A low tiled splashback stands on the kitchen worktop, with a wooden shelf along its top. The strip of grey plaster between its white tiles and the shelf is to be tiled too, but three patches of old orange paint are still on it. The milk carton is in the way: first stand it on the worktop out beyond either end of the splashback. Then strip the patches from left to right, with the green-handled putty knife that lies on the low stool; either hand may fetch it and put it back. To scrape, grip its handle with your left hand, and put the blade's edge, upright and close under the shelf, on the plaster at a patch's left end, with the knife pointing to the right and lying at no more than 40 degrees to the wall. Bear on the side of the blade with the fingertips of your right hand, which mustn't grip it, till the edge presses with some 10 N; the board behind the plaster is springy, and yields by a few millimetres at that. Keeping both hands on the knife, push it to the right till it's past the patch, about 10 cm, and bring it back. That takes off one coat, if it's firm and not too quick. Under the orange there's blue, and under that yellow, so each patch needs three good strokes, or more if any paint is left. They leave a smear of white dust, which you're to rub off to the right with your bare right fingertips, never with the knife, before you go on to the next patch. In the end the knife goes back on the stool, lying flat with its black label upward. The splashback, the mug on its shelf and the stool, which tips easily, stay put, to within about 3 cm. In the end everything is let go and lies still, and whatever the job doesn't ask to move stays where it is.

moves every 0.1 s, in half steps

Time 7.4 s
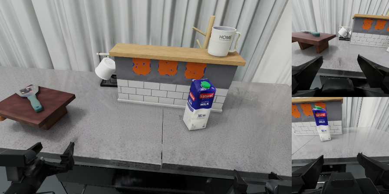C535 R576608313506526596600502493100 L429602331506513599600493494100

R476466522502488502500
R452434543504474504500
R438404570510470503500
R437382586516472505500
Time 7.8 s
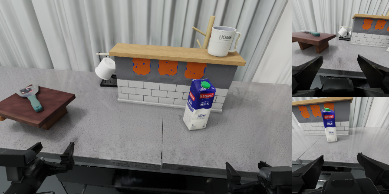C535 R569602319492528596600503507100 L429602331506513599600493494100

R450398589518480504500
R460416586516488505500
R467430583514492505500
R479444558512496503500
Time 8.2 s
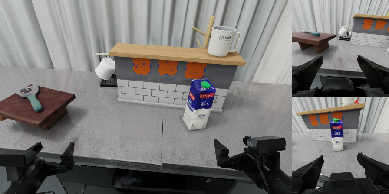C535 R562593332484524596599505516100 L429602331506513599600493494100

R481450562514498501500
R480456570514500501500
R479456580514500501500
R487456561514502501500
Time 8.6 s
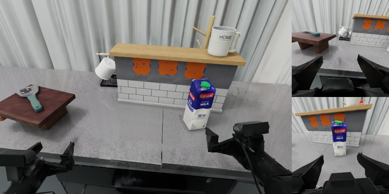C535 R558591342482524595598503517100 L429602331506513599600493494100

R489462553514502501500
R490466547514504499500
R492468547514504499500
R494466541514504499500
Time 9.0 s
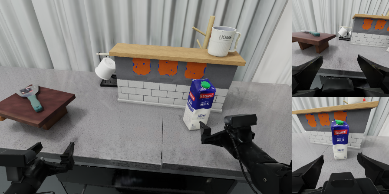C535 R556592349484524596599502516100 L429602331506513599600493494100

R495464535514504501500
R495464529514502501500
R498462524514502501500
R498462522514502501500
